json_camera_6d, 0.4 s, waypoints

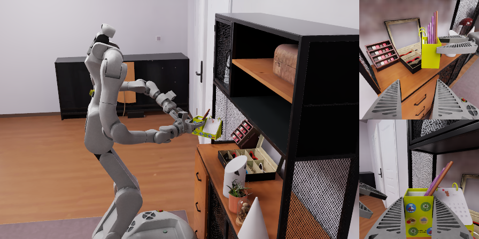R 112 13 2201, 57 -20 80, 82 20 -54, 71. L 34 5 2340, 72 66 -23, -53 29 -80, 87. Base. Camera 1039, 0 -94 -34
{"right": {"position": [0.112, 0.013, 2.201], "rotation": [0.051, -0.961, -0.272, 0.820, 0.195, -0.537], "gripper": 0.071}, "left": {"position": [0.034, 0.005, 2.340], "rotation": [0.458, -0.695, -0.554, -0.525, 0.291, -0.800], "gripper": 0.087}, "base": [0.000, 0.000, 0.000]}

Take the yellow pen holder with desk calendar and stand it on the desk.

{"right": {"position": [0.111, 0.021, 2.223], "rotation": [0.055, -0.961, -0.270, 0.828, 0.195, -0.526], "gripper": 0.031}, "left": {"position": [0.034, 0.005, 2.340], "rotation": [0.457, -0.697, -0.552, -0.524, 0.291, -0.801], "gripper": 0.089}, "base": [0.000, 0.000, 0.000]}
